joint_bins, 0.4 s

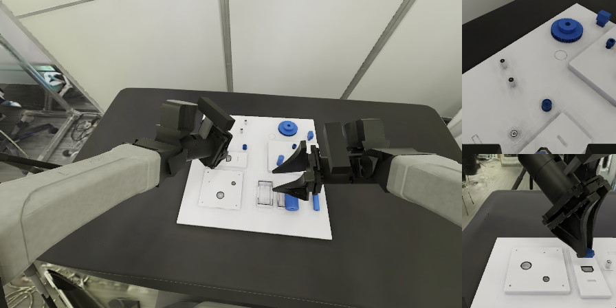R joints 4 117 75 -23 -75 -65, 396 -64 82, 3 97 -24, 100 -3 1, 44. L joints -14 116 75 -1 22 20, 483 82 53, 59 -52 -62, -68 -73 -3, 17. Camera 191 13 515, 54 8 -84, 8 -100 -4

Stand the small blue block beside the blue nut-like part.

128 128 128 128 128 128 151 122 107 73 193 147 128 13
